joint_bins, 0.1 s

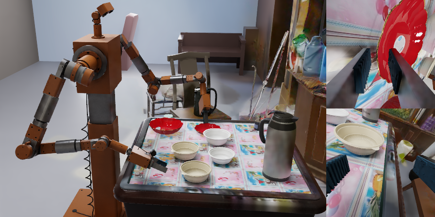R joints 68 -70 -85 -118 12 30 -8, 376 -391 86, 92 0 -40, 12 -95 28, 88. L joints -119 -72 109 -78 -60 84 -26, 571 292 32, 11 -62 -78, 14 -77 63, 23. Camera 518 -1777 871, -10 93 -34, 99 10 0

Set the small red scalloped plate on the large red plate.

128 128 128 128 128 128 128 255 128 128 128 128 128 128 128 47
